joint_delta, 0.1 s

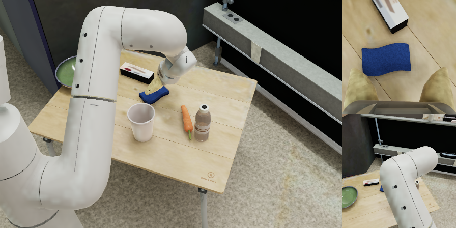R joints 29 52 0 85 45 29 -75, 691 100 56, 15 40 -90, 93 -36 0, 150. Camera -142 -576 1099, 53 40 -75, 60 -80 0

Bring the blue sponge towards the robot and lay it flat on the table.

R549488456540526474595493
